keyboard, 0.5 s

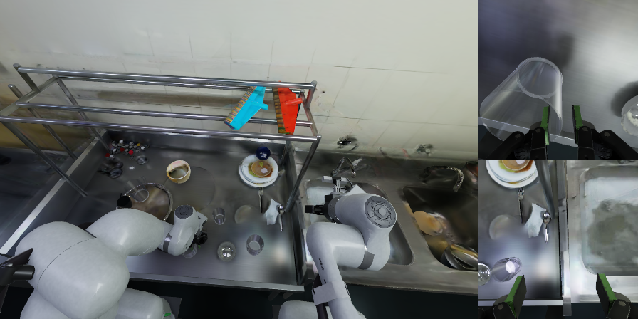R 327 698 369, 2 88 48, 100 0 -6, 87. L -207 1045 346, -2 100 -4, 97 3 24, 30. Camera 1096, 1 74 67, 100 -2 0

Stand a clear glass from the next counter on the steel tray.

L> r1 x30
